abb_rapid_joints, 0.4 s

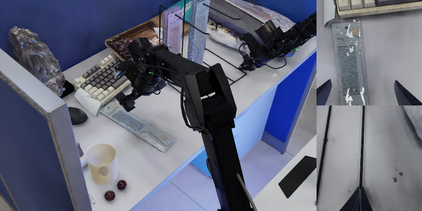R joints 4 103 49 5 -4 13, 420 -257 12, 61 10 -78, -5 -98 -17, 4. L joints -16 121 102 -45 -9 -16, 497 183 81, 42 -1 -91, 3 -100 2, 87. Camera -135 694 843, 52 -49 -70, -69 -73 0
T_ROB_R: MoveAbsJ [3.7,102.7,48.6,5.3,-3.8,12.6], vmax, fine, tool0;
T_ROB_R: g_MoveTo 4.1;
T_ROB_L: MoveAbsJ [-16.1,121.2,102.3,-44.6,-8.7,-16.1], vmax, fine, tool0;
T_ROB_L: g_MoveTo 86.8;

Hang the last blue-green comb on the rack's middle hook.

T_ROB_R: g_MoveTo 0.0;
T_ROB_L: MoveAbsJ [-13.8,127.1,112.5,-56.6,-7.0,-14.6], vmax, fine, tool0;
T_ROB_L: g_MoveTo 87.8;
